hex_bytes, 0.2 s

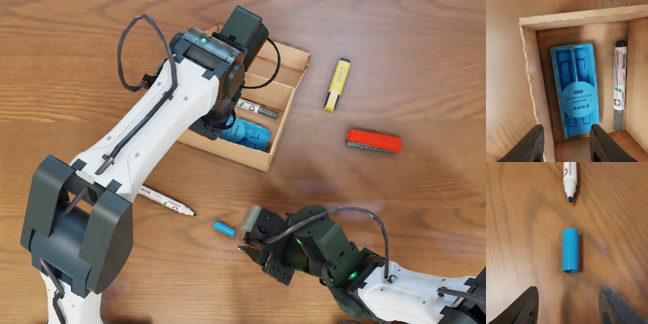R 35 870 159, -71 63 32, 41 0 91, 39. L -35 773 346, -7 98 19, 43 -14 89, 31. Camera 914, 3 95 32, 100 -3 0

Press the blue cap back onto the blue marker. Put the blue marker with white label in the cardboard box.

8008008008008008008EB7EF7277E58337B781089F
